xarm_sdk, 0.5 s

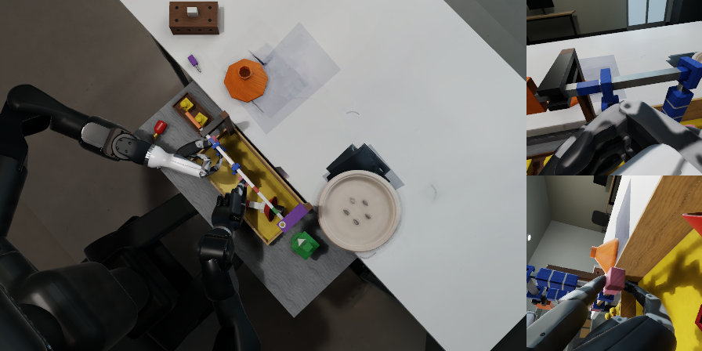R 452 42 37, 78 62 -8, 10 -25 -96, 16, tips -10 88 177, -15 126 187, -23 87 125, -40 84 125, -57 84 116. L 452 137 91, 94 -1 -34, -5 -99 -10, 16, tips 21 100 169, 22 143 173, 26 104 118, 46 107 114, 62 108 107. Camera 437 -63 1102, 6 8 -100, 80 -61 0
right.set_servo_cartesian([452.3, 41.6, 37.0, -94.5, -14.8, -50.6])
right.set_gripper_position(148)
right.move_thumb(-10.0, 88.1, 177.5)
right.move_index(-15.0, 126.3, 187.2)
right.move_middle(-22.6, 86.9, 125.2)
right.move_ring(-39.7, 83.9, 125.0)
right.move_little(-57.3, 83.7, 116.4)
left.set_servo_cartesian([451.8, 136.9, 91.3, -163.8, -69.4, -17.9])
left.set_gripper_position(144)
left.move_thumb(21.4, 99.6, 168.5)
left.move_index(22.4, 143.0, 173.3)
left.move_middle(25.8, 104.4, 118.1)
left.move_ring(46.3, 106.8, 113.8)
left.move_little(61.7, 108.2, 107.3)

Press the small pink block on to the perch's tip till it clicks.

right.set_servo_cartesian([451.6, 42.1, 37.0, -94.4, -14.8, -50.4])
right.set_gripper_position(0)
right.move_thumb(-10.0, 88.0, 177.5)
right.move_index(-15.0, 126.5, 187.2)
left.set_servo_cartesian([449.3, 150.6, 92.0, -163.8, -69.4, -17.9])
left.set_gripper_position(0)
left.move_thumb(21.4, 99.5, 168.5)
